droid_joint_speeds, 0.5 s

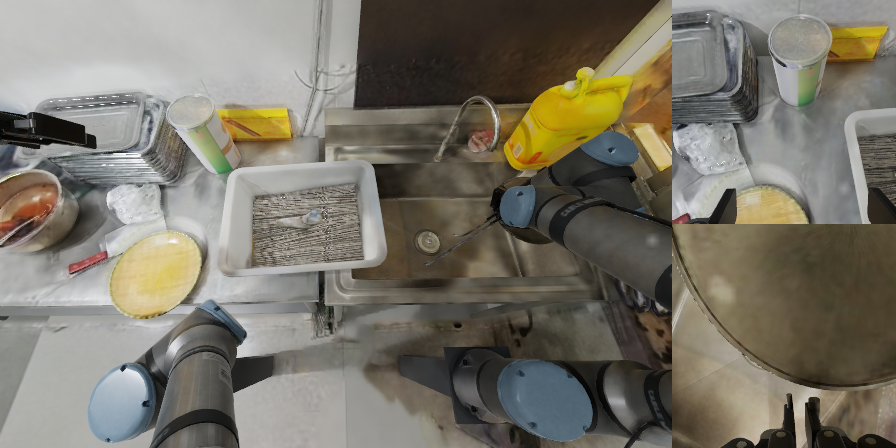R joints -92 -93 -130 -46 100 57, 413 -458 66, 3 18 -98, -86 -51 -11, 11. L joints -45 -54 -110 -85 70 42, 381 421 427, 49 0 -87, -2 -100 -1, 88. Camera 80 -8 757, 42 0 -91, -1 -100 -1

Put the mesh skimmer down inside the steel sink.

[-0.01, -0.01, 0.00, 0.01, -0.01, -0.02, 1.00, 0.00, 0.00, 0.00, 0.00, 0.00, 0.00, 0.00]
